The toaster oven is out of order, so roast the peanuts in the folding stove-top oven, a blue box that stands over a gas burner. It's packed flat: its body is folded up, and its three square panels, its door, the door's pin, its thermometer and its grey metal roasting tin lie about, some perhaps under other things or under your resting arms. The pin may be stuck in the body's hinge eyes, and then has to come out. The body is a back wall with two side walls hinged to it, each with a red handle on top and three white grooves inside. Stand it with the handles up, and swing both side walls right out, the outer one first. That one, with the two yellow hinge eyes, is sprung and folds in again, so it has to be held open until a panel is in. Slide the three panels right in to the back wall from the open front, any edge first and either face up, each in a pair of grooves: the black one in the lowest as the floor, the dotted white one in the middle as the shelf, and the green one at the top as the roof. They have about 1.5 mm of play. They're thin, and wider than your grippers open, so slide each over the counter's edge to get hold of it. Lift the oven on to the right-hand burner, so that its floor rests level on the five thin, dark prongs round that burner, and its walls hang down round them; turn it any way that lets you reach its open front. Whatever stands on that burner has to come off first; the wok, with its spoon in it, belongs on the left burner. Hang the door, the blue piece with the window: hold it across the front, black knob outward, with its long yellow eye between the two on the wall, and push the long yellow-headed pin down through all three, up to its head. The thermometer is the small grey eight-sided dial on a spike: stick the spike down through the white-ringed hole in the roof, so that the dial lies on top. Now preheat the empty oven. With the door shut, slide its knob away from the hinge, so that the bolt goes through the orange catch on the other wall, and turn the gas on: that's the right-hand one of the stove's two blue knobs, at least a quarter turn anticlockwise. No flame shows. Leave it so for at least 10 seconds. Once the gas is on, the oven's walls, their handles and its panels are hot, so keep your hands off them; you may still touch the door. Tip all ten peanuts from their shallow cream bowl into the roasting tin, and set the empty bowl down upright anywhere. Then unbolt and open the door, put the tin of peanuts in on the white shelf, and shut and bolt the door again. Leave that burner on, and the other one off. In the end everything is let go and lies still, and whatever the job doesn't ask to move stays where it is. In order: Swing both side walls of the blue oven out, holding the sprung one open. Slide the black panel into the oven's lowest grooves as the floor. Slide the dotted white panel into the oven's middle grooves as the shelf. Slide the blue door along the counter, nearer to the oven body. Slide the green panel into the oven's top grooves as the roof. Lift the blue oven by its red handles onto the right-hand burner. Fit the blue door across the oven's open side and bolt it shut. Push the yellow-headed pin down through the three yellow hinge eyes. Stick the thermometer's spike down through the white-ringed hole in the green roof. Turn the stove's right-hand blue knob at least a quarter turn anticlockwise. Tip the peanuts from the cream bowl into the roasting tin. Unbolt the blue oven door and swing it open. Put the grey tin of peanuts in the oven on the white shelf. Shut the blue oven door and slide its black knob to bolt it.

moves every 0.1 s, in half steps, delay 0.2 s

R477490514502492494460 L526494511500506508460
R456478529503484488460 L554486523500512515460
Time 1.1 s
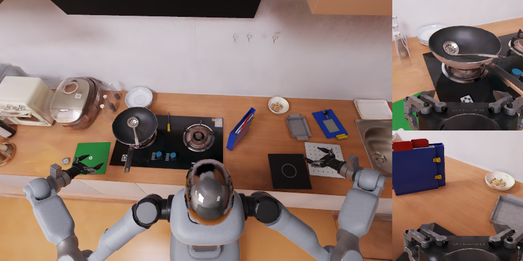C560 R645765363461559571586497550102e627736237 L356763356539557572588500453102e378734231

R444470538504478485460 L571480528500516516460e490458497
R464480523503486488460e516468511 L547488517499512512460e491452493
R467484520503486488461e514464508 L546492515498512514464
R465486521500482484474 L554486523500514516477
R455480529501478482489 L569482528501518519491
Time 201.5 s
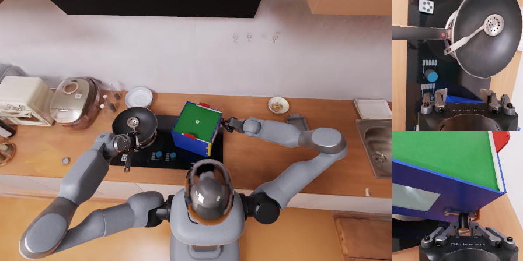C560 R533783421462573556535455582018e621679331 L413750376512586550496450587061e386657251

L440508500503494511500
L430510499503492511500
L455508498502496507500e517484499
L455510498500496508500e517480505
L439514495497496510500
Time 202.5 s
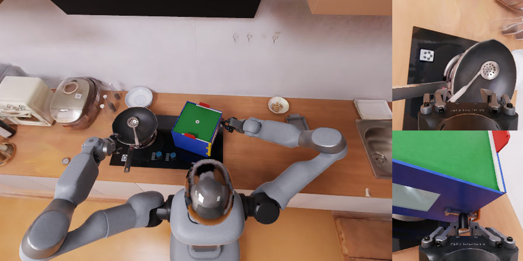C560 R533783422462573556535455582018e621679331 L385754376494585553496447585061e390653251

L453512497496496507500
L455514498496498505500
L443520496495498509500
L433524496493496509500e509476542
L455514498496498505500e514474537
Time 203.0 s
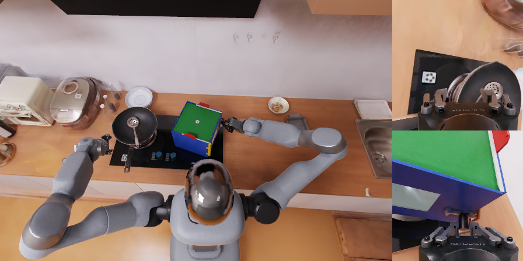C560 R533783422462573556535455582018e621679331 L369758375485586549497450586061e391650256

L452514495494498507500
L443522496492498508500
L433528496491498510500
L455518496494500507500e512480545
L457518496494500507500e516474554
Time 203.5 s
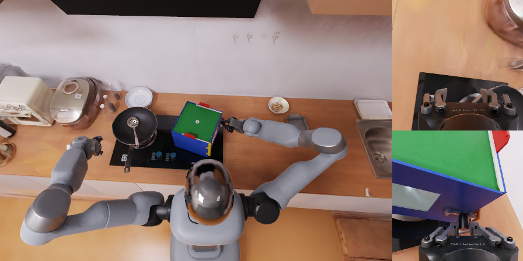C560 R533783422462573556535455582018e621679331 L356762375479587545498453588061e390648264

L441524494489500509500
L433530494488498507500
L455518498493498504500e505492549
L457518498492502506500e513488558
L443526495489502509500
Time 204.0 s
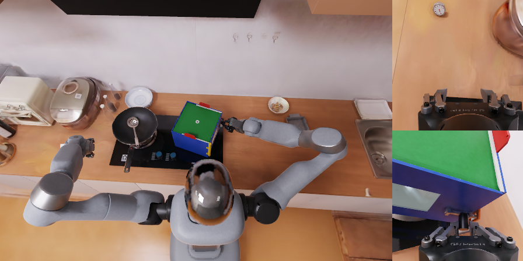C560 R533783422462573556535455582018e621679331 L341768374473588539499460591061e390646277

L435532494487500509500
L457520496492500506500e506500554
L458518501492502506500e511498563
L443526495486504506500
L437532497485504508500
